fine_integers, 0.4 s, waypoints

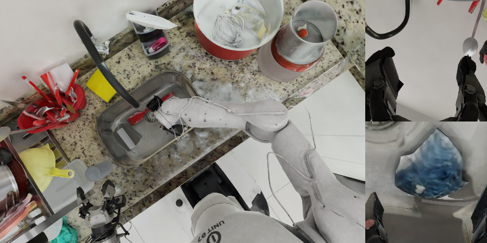R 430 -72 36, -2 3 -100, 20 -98 -3, 115. L 373 246 359, 94 -35 -1, 35 94 0, 73. Camera 355 -72 937, 5 -3 -100, -56 -83 0
42991,-7220,3596,-30941,-3147,244,11483,37301,24641,35900,2844,15583,-2779,7336

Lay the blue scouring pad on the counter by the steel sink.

43600,-7393,4196,-30205,-7816,150,11554,37321,24637,35942,2814,15739,-2713,7498
